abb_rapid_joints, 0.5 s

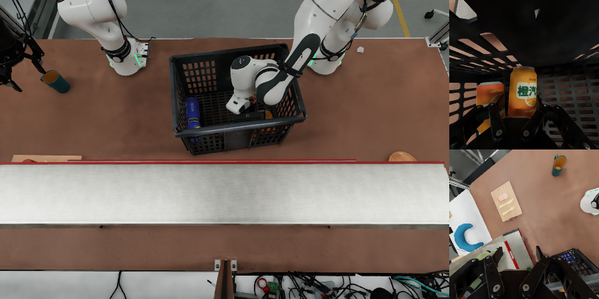R joints 11 -33 -9 -125 -9 106 117, 441 -546 485, 24 -6 -97, -89 38 -24, 81. L joints -34 25 -18 -123 45 140 -87, 389 120 54, 27 17 -95, 3 -98 -17, 77. Camera 830 11 1019, -32 -1 -95, 0 100 -1
T_ROB_R: MoveAbsJ [11.3,-33.0,-9.2,-124.6,-8.8,106.3,117.1], vmax, fine, tool0;
T_ROB_R: g_MoveTo 80.6;
T_ROB_L: MoveAbsJ [-34.3,25.1,-17.9,-123.2,44.7,140.2,-87.4], vmax, fine, tool0;
T_ROB_L: g_MoveTo 77.1;

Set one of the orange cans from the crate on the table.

T_ROB_R: g_MoveTo 80.1;
T_ROB_L: MoveAbsJ [-35.4,27.4,-16.8,-121.4,46.7,140.7,-89.0], vmax, fine, tool0;
T_ROB_L: g_MoveTo 26.3;
